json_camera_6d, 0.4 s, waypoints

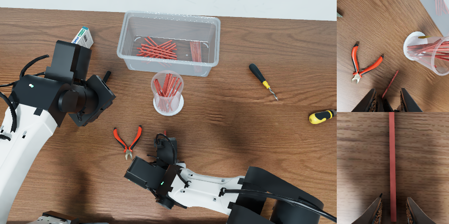R -6 158 853, -1 -10 99, 100 -3 0, 25. L -155 -21 711, 22 3 98, 74 -66 -15, 23. Camera 858, 0 -40 -91
{"right": {"position": [-0.006, 0.158, 0.853], "rotation": [-0.026, -0.994, -0.104, 1.000, -0.027, 0.005], "gripper": 0.025}, "left": {"position": [-0.155, -0.021, 0.711], "rotation": [-0.640, -0.751, 0.163, 0.737, -0.660, -0.147], "gripper": 0.023}}

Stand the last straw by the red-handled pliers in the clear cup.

{"right": {"position": [-0.006, 0.158, 0.853], "rotation": [-0.026, -0.994, -0.104, 1.000, -0.027, 0.005], "gripper": 0.026}, "left": {"position": [-0.222, -0.007, 0.685], "rotation": [-0.337, -0.898, -0.282, 0.941, -0.313, -0.127], "gripper": 0.024}}
